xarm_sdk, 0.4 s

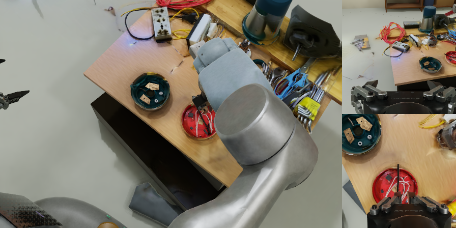R 549 -57 55, 1 0 -100, 88 -47 1, 14. L 305 339 233, 79 -21 -58, -27 -96 -2, 104. Camera 154 -204 1098, 30 20 -93, 56 -83 0
right.set_servo_cartesian([549.0, -56.8, 55.0, 179.4, -0.1, 62.0])
right.set_gripper_position(116)
left.set_servo_cartesian([305.3, 338.8, 233.0, -178.3, -54.4, -16.8])
left.set_gripper_position(850)

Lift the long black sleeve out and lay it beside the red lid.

right.set_servo_cartesian([536.4, -57.1, 48.9, 179.8, 0.4, 61.3])
right.set_gripper_position(123)
